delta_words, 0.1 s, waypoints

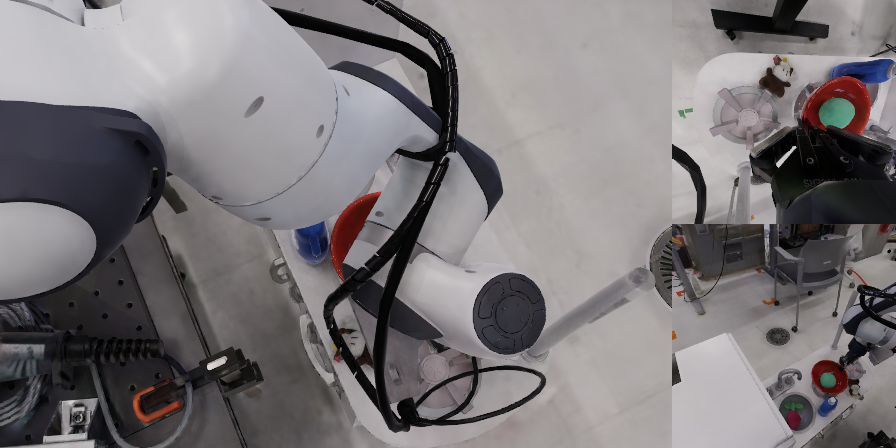R 102 896 217, -13 95 27, -38 -30 88, 8. Camera 981, 0 94 34, 100 0 0

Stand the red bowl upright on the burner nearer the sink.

R down 12 away 6 cw 1 tipright 1 open 29
